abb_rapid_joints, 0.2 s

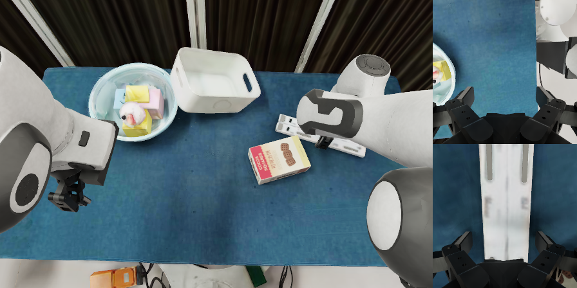R joints -1 35 -2 -114 2 148 54, 603 -282 17, -1 0 -100, -97 24 1, 85. L joints -1 -41 0 -154 1 112 46, 326 248 310, -2 1 -100, -100 3 2, 85. Camera 186 7 859, 38 3 -92, 9 -100 1
T_ROB_R: MoveAbsJ [-0.9,35.1,-2.1,-113.5,1.9,147.8,54.4], vmax, fine, tool0;
T_ROB_R: g_MoveTo 84.7;
T_ROB_L: MoveAbsJ [-1.0,-40.7,0.2,-153.6,0.6,111.9,46.1], vmax, fine, tool0;
T_ROB_L: g_MoveTo 84.9;

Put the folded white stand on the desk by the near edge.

T_ROB_R: g_MoveTo 44.6;
